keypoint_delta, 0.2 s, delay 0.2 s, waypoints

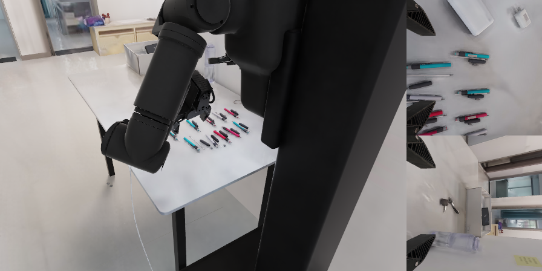R 64 406 1311, -63 29 72, 76 5 65, 108. L -48 540 903, -14 88 45, 83 -15 54, 108. Camera 617, 1 54 84, 100 -1 0

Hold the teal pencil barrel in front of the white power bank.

L508502488506507488505504488
